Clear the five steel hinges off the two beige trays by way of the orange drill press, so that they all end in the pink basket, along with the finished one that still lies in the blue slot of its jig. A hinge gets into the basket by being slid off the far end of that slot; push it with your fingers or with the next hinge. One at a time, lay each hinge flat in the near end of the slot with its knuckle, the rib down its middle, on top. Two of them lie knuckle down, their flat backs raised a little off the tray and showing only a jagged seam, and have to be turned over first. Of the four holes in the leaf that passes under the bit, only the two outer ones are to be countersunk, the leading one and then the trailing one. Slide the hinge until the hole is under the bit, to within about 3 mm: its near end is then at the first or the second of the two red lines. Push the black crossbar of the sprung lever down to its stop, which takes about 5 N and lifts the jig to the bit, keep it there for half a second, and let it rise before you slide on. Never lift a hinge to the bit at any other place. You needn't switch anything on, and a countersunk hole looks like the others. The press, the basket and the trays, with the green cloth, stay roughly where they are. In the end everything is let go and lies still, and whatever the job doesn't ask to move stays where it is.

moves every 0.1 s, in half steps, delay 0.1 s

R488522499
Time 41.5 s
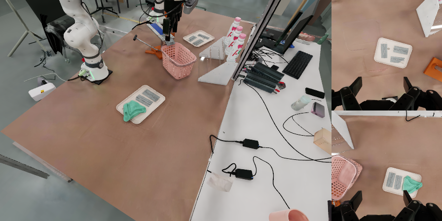C554 R510601432503600500461501408088e397548477 L614596650494600502446498416088e517550706

R479544497500502500500
R469560496500504500460
R468560494500504500460
R469558496500504500460
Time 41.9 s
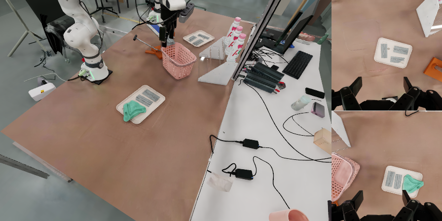C554 R505610432503600500459501409079e393547477 L614596650494600502446498416088e517550706

R469560496499504498460
R467560497499504498460
R467560497498502501469
R469560496498502501479
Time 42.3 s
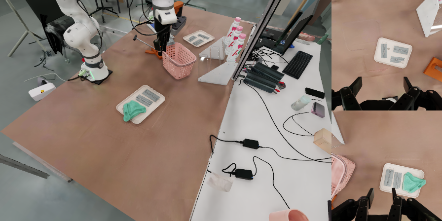C554 R499622431502600500457501410038e388546479 L614596650494600502446498416088e517550706

R470560495500504500489
R468558494
R468558494499504498500
R470558498
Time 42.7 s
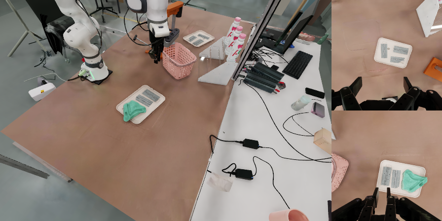C554 R492635429502600500455501411022e384545479 L614596650494600502446498416088e517550706

R468560498500504500500
R469558496
R472560494500504500500
R470560495
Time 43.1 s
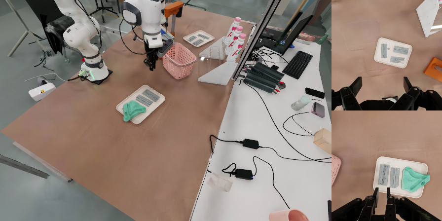C554 R486648429501600501453501412022e382545480 L614596650494600502446498416088e517550706

R469560496497502499500
R470558495497504499500
R471560497
R471560497500504500500
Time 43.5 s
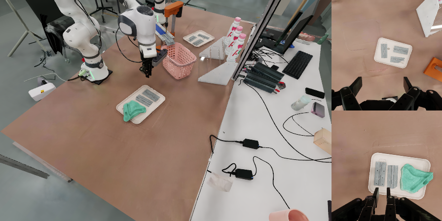C554 R479661428501600500450500413022e382545479 L614596650494600502446498416088e517550706

R472562494
R474562493500502500500
R475562495500504500500
R475562495
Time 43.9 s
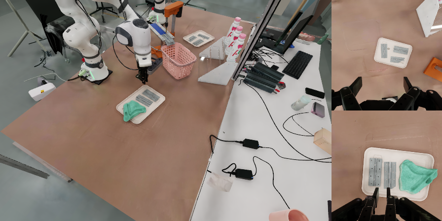C554 R473674427500600500448500414022e385545478 L614596650494600502446498416088e517550706

R478562496500504500500
R480560497
R487554497
R492538497500502500500
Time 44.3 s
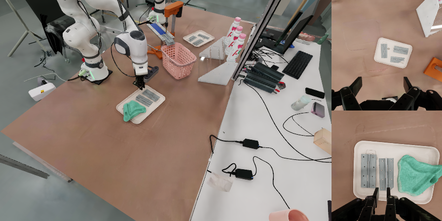C554 R468686426500600500447500416022e390546475 L614596650494600502446498416088e517550706

R495530498
R497526499
R497528499
R498522501
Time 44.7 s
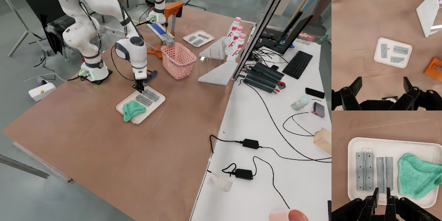C554 R467693426499600500446499416022e395547473 L614596650494600502446498416088e517550706

R500516500
R500514500499502498500
R500516500
R500514500
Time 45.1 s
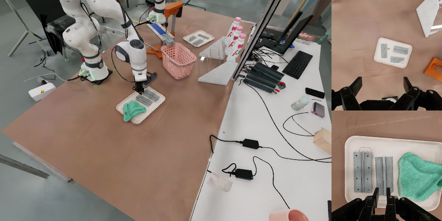C554 R467696426500600500445499416022e397548472 L614596650494600502446498416088e517550706

R500510500
R502508499
R503504501
R503502501
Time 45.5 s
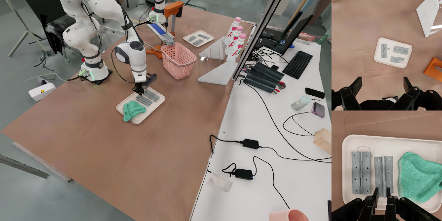C554 R467698426500600499445499416022e399549472 L614596650494600502446498416088e517550706

hold
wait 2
R496522502
R493544504502498499500
R492558502
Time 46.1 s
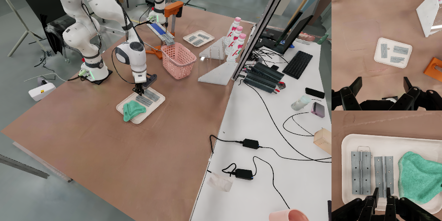C554 R466701426500600500445500416022e401550471 L614596650494600502446498416088e517550706

R496554500500498500500
R500538500
R502530499
R502518499
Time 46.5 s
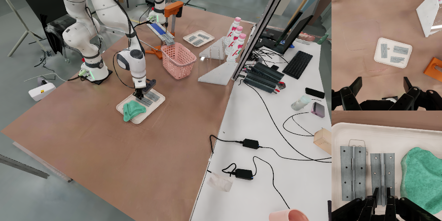C554 R465711427500600500446500416022e409553468 L614596650494600502446498416088e517550706

R499512498
R502508499
R502508499
R502504499500500500478
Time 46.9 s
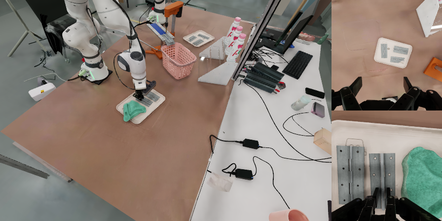C554 R465713427500600500446500416022e411555467 L614596650494600502446498416088e517550706

R500502500500500500478
R499504498500500500482
R497504499500500500492
R497478499500500500493
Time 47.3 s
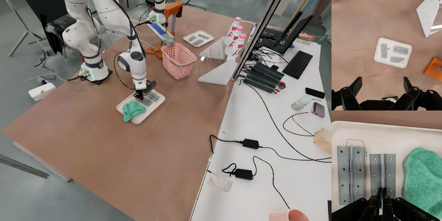C554 R466713427500600500446500416007e410554467 L614596650494600502446498416088e517550706

R497454499500500500493
R497424499
R497416504
R497442504
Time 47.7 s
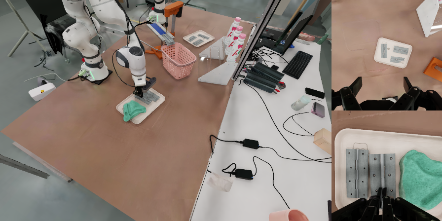C554 R466703426500600500446500416007e404551470 L614596650494600502446498416088e517550706

R498466501
R498490501
R500494500
R501496502
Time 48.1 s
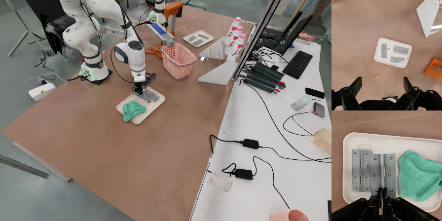C554 R465698426500600500446500416007e397548472 L614596650494600502446498416088e517550706

R500496500
R500496500
R500496500
R501496502
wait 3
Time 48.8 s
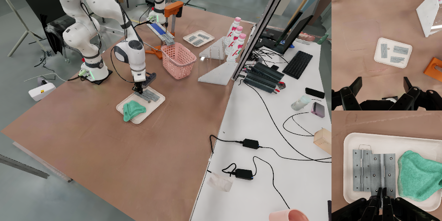C554 R465697427500600500446500416007e396548473 L614596650494600502446498416088e517550706

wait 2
R502472508499502503493
R505444518498504505493
R514416545497506508493
R519416564498508510493
R522436574498506510493
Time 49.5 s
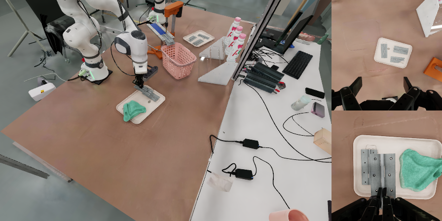C554 R467685433496600499443497418007e388546477 L614596650494600502446498416088e517550706

R521452568497506508493
R515466560497506508493
R514470558498506505493
R515470560498504505493
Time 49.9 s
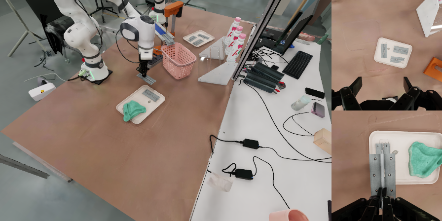C554 R471675447490599497440492420007e382545482 L614596650494600502446498416088e517550706

R513472561498504505493
R510474564498506505493
R510476564500506504493
R508476563500504504493
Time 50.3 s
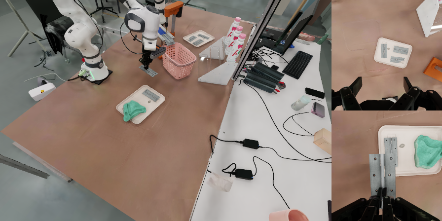C554 R474669460486599496438488423007e380545484 L614596650494600502446498416088e517550706

R508476565499504503493
R507476566499504503493
R502478566499506503493
R504478565499506503493
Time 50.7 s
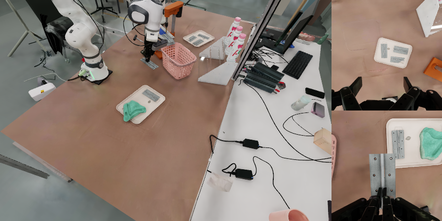C554 R475664473484599496435486425007e379545486 L614596650494600502446498416088e517550706

R505478567499504503493
R503480568499504503493
R502480566499504503493
R500482567501506502493
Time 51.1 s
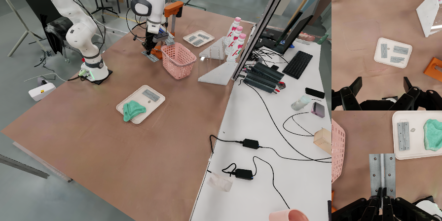C554 R476660487482598495433484427007e378545488 L614596650494600502446498416088e517550706

R500482567
R500482567501504502493
R500480567498506501493
R500482567
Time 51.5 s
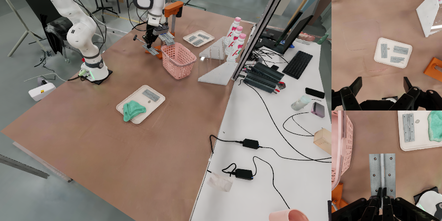C554 R476656501481598495431483430007e378545489 L614596650494600502446498416088e517550706

R501484569500504500493
R501486569501506502493
R503484568
R501484569500504500493
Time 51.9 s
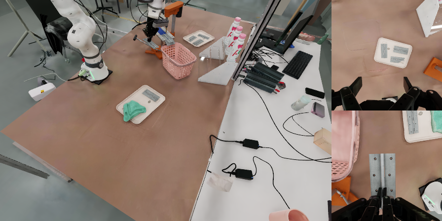C554 R476652515481598495428483432007e378545491 L614596650494600502446498416088e517550706

R501484569501506497493
R500484570
R501486569502504499493
R503486568500506500493
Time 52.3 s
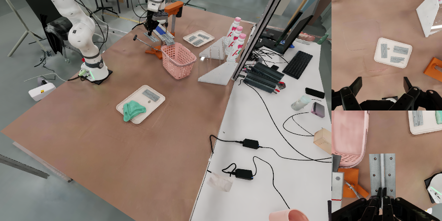C554 R475648529483598495426484435007e380545492 L614596650494600502446498416088e517550706

R503488568501506497493
R502488571
R502488571501504497493
R505490572501506497493
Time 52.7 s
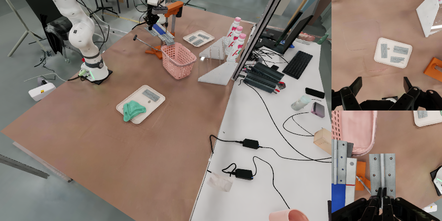C554 R476645543485599496423485438007e383545494 L614596650494600502446498416088e517550706

R504490570500504496493
R504492570500504496493
R504494570502504495493
R506496569503504496493
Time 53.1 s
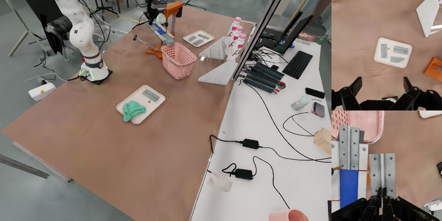C554 R476643557488599496421488440007e387546496 L614596650494600502446498416088e517550706

R506498569502506495493
R505500572500506496493
R505500572500504496493
R507502571502504495493
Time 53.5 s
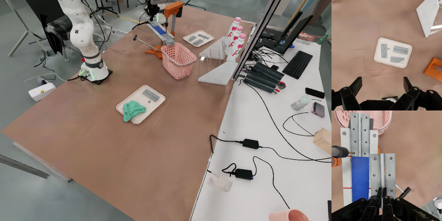C554 R476642571491600497418492444007e392547498 L614596650494600502446498416088e517550706

R509504571502504495493
R507508571502504495493
R505510572502504495493
R507514566502504495493
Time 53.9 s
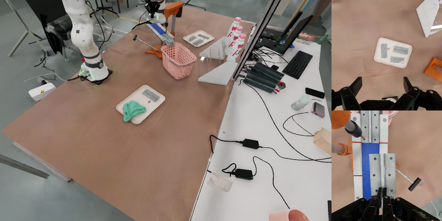C554 R477643586496600498416495446007e399550501 L614596650494600502446498416088e517550706

R505516558502504495493
R507514544
R505514531
R502514526502502499493
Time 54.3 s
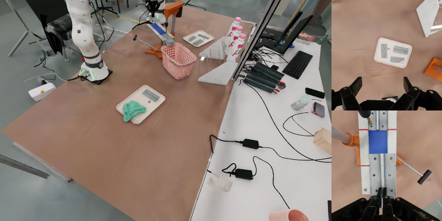C554 R478646596499600499415499448007e405553505 L614596650494600502446498416088e517550706

R502516526
R502514521
R503512514
R504512512
